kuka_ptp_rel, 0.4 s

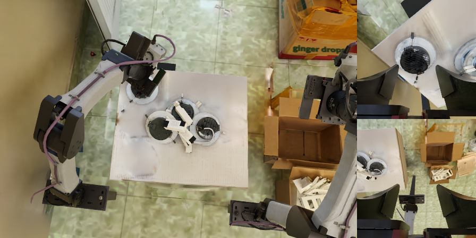R joints -12 86 111 -86 -5 -9, 280 -360 320, 49 -2 -87, -2 -100 1, 87. L joints -22 118 89 -42 5 10, 400 139 58, 28 -21 -94, -55 -84 2, 86. Camera 31 -28 1037, 25 3 -97, 11 -99 0

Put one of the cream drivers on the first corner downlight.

L: PTP_REL {A1 -1.90, A2 -4.43, A3 -2.54, A4 -2.76, A5 9.36, A6 10.59}
L: GRIP(78.5)
